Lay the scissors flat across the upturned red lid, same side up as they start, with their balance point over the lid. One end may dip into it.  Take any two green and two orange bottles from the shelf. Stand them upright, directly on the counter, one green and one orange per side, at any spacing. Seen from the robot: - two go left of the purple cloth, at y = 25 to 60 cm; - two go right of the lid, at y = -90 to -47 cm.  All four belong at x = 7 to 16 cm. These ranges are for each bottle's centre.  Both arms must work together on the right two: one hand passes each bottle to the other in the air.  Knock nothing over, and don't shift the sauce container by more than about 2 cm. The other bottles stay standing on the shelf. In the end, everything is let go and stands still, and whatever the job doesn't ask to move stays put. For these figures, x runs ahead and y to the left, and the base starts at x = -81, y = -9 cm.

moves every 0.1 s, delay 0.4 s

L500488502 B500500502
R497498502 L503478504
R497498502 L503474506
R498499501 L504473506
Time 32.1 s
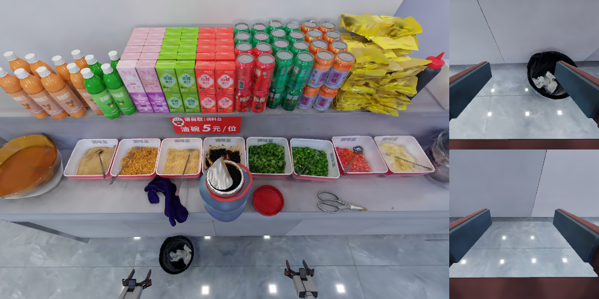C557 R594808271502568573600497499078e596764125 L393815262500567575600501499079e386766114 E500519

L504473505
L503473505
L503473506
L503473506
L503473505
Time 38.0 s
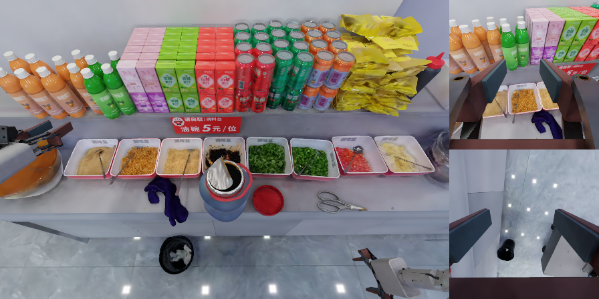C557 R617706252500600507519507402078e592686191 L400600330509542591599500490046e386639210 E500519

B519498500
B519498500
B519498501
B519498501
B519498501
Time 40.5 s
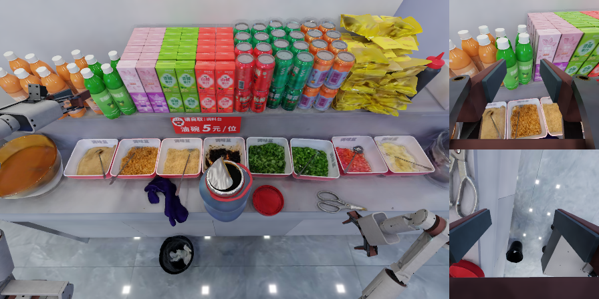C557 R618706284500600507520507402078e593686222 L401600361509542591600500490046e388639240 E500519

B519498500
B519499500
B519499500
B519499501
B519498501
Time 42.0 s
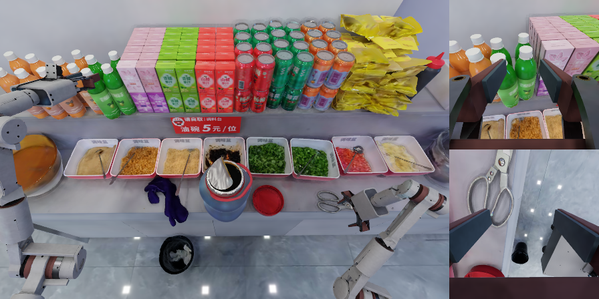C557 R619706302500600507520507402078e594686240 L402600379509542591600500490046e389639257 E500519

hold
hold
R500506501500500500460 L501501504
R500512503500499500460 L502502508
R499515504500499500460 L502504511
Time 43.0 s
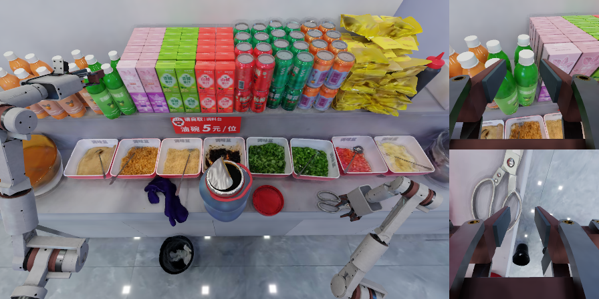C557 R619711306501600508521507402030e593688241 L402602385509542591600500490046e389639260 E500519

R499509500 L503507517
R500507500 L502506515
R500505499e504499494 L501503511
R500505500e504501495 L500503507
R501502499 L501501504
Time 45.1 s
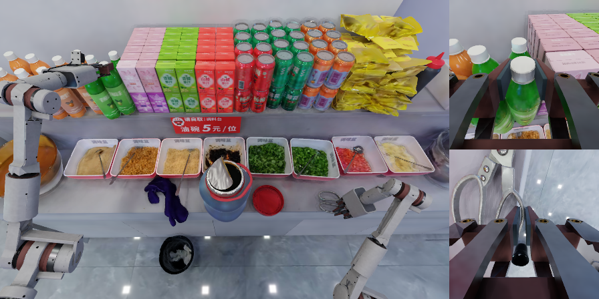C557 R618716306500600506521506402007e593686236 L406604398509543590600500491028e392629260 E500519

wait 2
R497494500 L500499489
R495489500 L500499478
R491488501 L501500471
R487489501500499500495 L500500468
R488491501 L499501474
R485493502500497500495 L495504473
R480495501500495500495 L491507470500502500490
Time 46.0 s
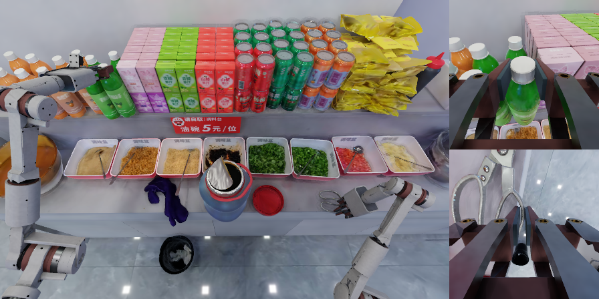C557 R617713306500600506521506402007e592684237 L407604389509543590599500490028e391634260 E500519

R482497501500496500495 L491507474
R483498501500496500495 L486510478500503500490
R480499501500495500495 L482514477500504500490
R482499501500496500495 L482513481500503500490
R482499501500496500495 L483513481500503500490
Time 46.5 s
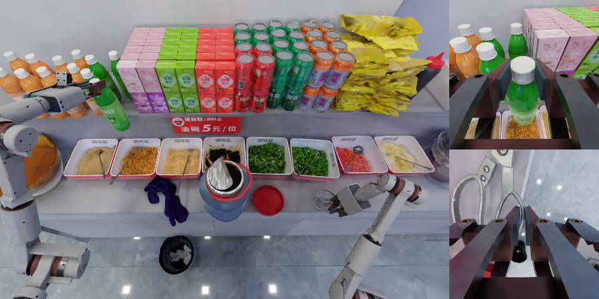C557 R609710306500600506526506404007e588683238 L404606374511543590599500488028e387646257 E500519

R479499501501496500495 L480514478500504500490
R482499501500496500495 L482514482500504500490
R482499500500496500495 L482514482500503500490
R479499501500496501495 L481515478500504500490
R481499501500496501495 L482513480500503500490
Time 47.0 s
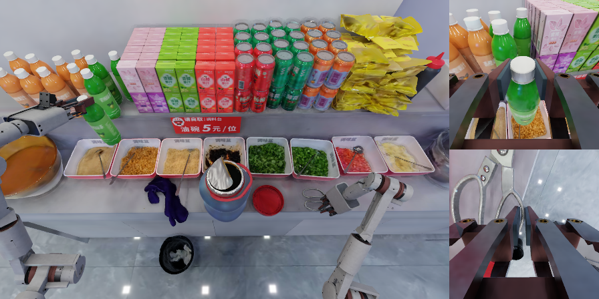C557 R600709307499600506533506406007e583683238 L396612364517543589598499482028e380655253 E500519

R482499501500496500495 L482514481500503500490
R479499501500495500495 L479515478500504500490
R482499500500496500495 L481514481500503500490
R482499501500496500495 L481513481500503500490
R479499501500496500495 L480515479500504500490
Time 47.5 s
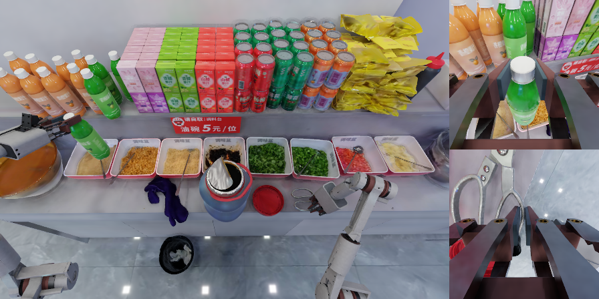C557 R589710308498600506541506409007e578684237 L386621352524543587597500474028e371665246 E500519

R481499500500496500495 L482513481500503500490
R482499501500496500495e496499499 L483515481500503500490
R480499501500496500495e496499500 L481516479500504500490
R483499501500496500495 L483515482499503500490
R482499501500496500495 L485518484500503500490
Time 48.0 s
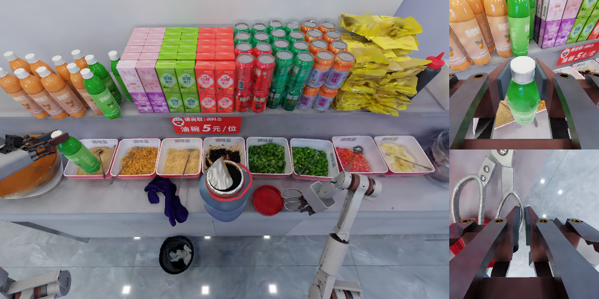C557 R579710308497600506547506412007e573683237 L376627342529543586595500468028e364672239 E500519

R480500500500496500495 L486524484500504500490
R482499500500496500495 L487524486499503500490
R482499501500496500495 L491525490
R480499501500496500495 L493530492e511522484
R482499501500496500495 L495529494e512520487
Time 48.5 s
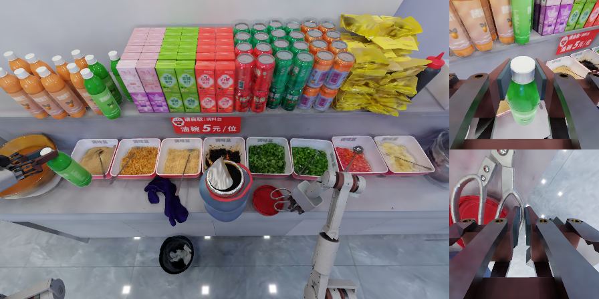C557 R568710309497600506555506417007e569683237 L367638331535543583592500461028e359681230 E500519

R482500501500496500495e499498501 L499529497
R479500501500495500495e499498501 L500533498
R483500500500496499495 L501531499
R487503501500497500495 L501528499
R489506501 L500525499
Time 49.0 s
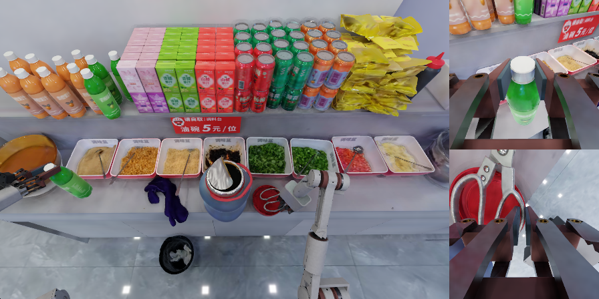C557 R557710309496600505561507421007e564682237 L362652327536543583592500460028e362690221 E500519

R492506500 L500521499
R493505500 L501516499
R495503500e505501500 L501512499
R497503500e508502501 L500510500
R500503501 L500509500e509504499
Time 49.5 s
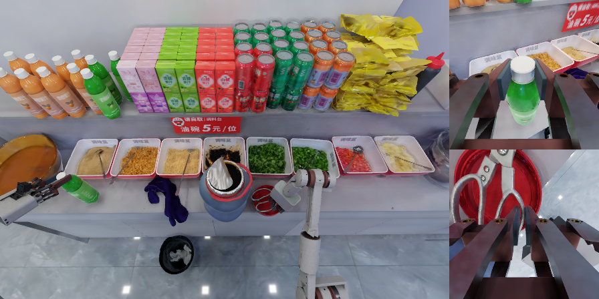C557 R552711310496600506565507424007e563682236 L362666327536543583592500460028e366697215 E500519

R499503500 L500507499e510503500
R499502500 L501504500
R499502500 L501504500
R499502500 L500504500
R499502500 L500505500
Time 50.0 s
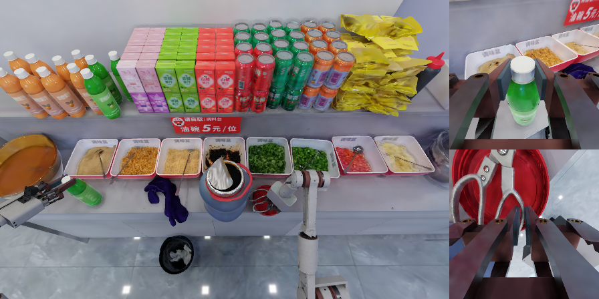C557 R549713310496600505565507424007e564682236 L362672326536543583592500460028e369701212 E500519

R499502500e507501501 L500504500
Re508501502 L501502499
hold
Le505500502
Le505499502
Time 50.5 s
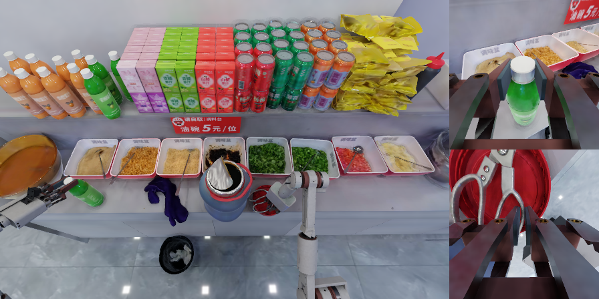C557 R548715310495600505565507425007e564683236 L362674326536543583592500460028e371702211 E500519

hold
hold
hold
R500499500500499500515 L500500500500500500520
R500499500500499500515 L500500500500500500520
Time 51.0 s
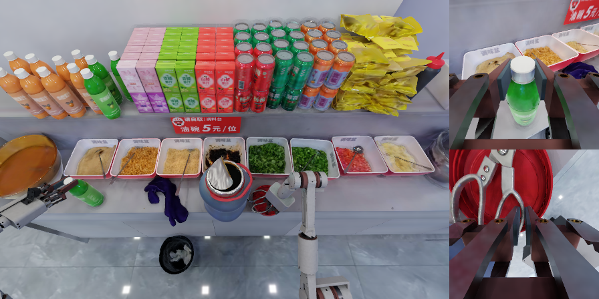C557 R548715310496600505565507424007e566683236 L362674326536543583592500460028e371702211 E500519

R500499500500500500512 L500499500500500500518
hold
hold
hold
hold
R501488500502498500500 L500490500
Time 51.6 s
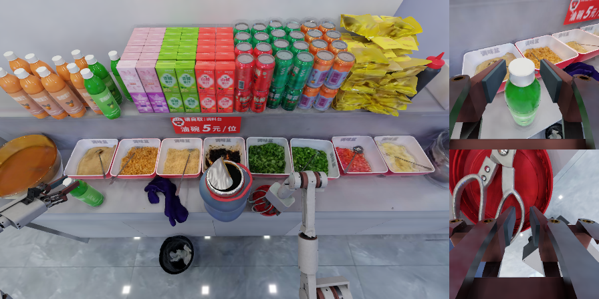C557 R548715310496600505565507424020e566683236 L363674326536542583592500460046e371701212 E500519

R502477500503497500500 L500479500
R501471501507494500500 L501467506
R501469502510490500500 L504459510501498500500
R501470501511489500500 L508460519501496500500
R501471501512489500500 L512463527500495500500
R501471502512489500500 L515466530500494500500
R502471501511489500500 L516466531501494500500
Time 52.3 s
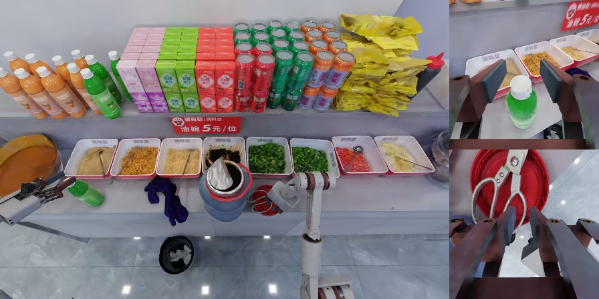C557 R549704311495599515573514433020e567683237 L364662328535542584592499461046e370696219 E500519

R501472501511489500500 L515468530501494500500
R500472502512489500500 L515468531500494500500
R501467503512489500500 L515468531500494500500
R501463503511489500500 L516467530500494500500
R500461504511489500500 L516467530500495501500
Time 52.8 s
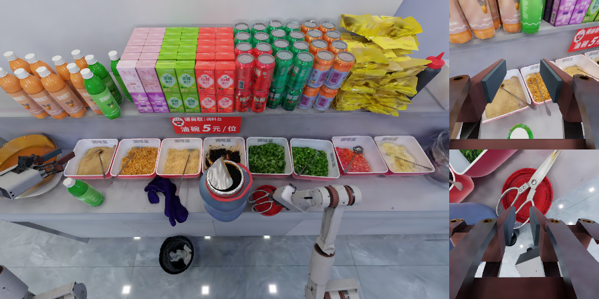C557 R549688311489593534585527455020e571683237 L370645344525542587596500473046e373684233 E500519

R500460504512488500500 L515467530501495501500
R499460504512488501500 L515467530500494500500
R499460504512489501500 L515468530500494500500
R499460504511489500500 L516468531500494500500
R499459504511489500500 L515469531500494500500
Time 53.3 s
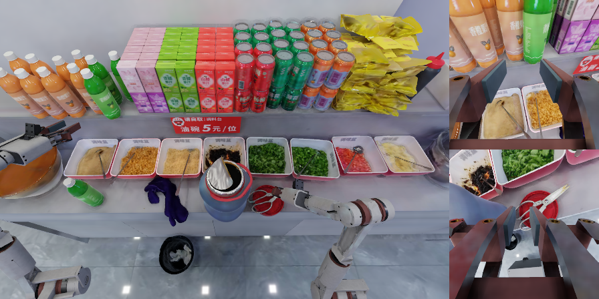C557 R549671313481585549592533479020e575681239 L376630359515542589599500483046e379670245 E500519

R499460504512489501500e500486508 L514469529500494500500
R500462504511489501500e499486508 L514470527500494500500
R499469502508492501500 L511477521500496500500
R500477502506495500500 L508483514500498500500
R500488501503497500500 L504490507e498488502
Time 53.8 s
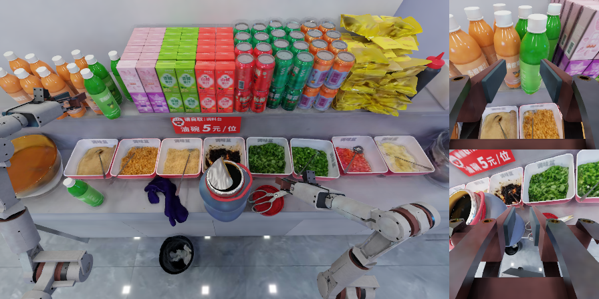C557 R548650315468573560593535508020e578675244 L384614376505543590600500495046e387653255 E500519

R501497500 L500497501e495497500
R500499500
hold
hold
hold
